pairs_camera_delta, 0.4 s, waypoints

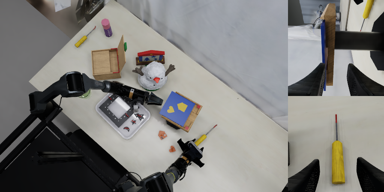R 270 249 1185, 61 -39 69, 66 73 -17, 50. L 78 31 1166, 95 31 -7, -1 23 97, 30. Camera 1273, 0 -24 -97

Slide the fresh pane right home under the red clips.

R: position x=+0 y=+0 z=+0 rotation rx=-0.1 ry=+0.0 rz=+0.0 grip=-1 | L: position x=+37 y=+17 z=-5 rotation rx=+0.1 ry=+0.0 rz=+0.1 grip=-1
